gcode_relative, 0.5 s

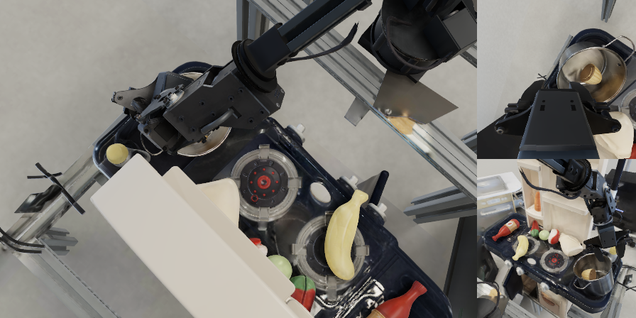R 267 -155 89, 1 -39 -92, -45 82 -35, 33. Camera 321 13 751, -11 -10 -99, -66 75 0

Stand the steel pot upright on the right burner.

G91 G1 X0.9 Y-7.9 Z-19.0 A0.2 B0.2 C-0.4 S0.0
